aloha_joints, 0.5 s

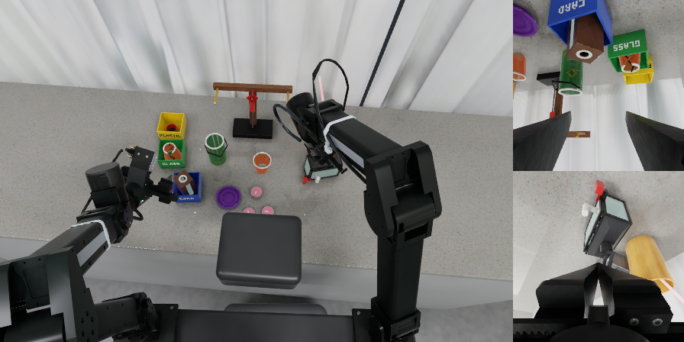R joints 22 119 88 -50 23 77, 419 -159 163, 24 -33 -91, 84 55 2, 0. L joints 14 80 26 12 24 22, 337 264 183, 74 -23 -63, 30 95 0, 55. Camera -17 17 920, 45 1 -89, 2 -100 0
[0.238, 1.397, 0.445, 0.201, 0.412, 0.382, 0.65, 0.385, 2.082, 1.543, -0.867, 0.397, 1.342, 0.00]

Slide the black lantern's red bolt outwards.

[0.238, 1.397, 0.445, 0.201, 0.412, 0.382, 0.66, 0.435, 1.902, 1.220, -0.523, 0.382, 0.938, 0.00]
